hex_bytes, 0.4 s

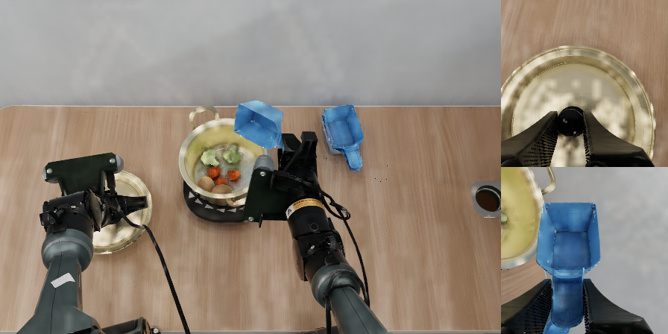R 59 811 432, -18 34 92, 17 -91 37, 25. L -257 898 363, -9 88 46, 98 0 18, 22. Camera 976, 0 90 44, 100 0 0

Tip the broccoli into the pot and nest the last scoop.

74E7F680D8CD6FEB42FFF800800800800800800FFF
